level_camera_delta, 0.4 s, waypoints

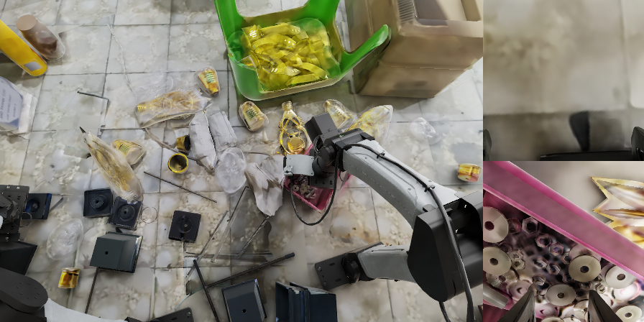R 213 734 181, 0 100 0, 6 0 100, 37. L -634 741 72, -53 85 1, -1 -2 100, 96. Camera 765, 0 96 29, 100 0 0

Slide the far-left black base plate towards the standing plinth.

R501500500500500500499 L514478503496502495499
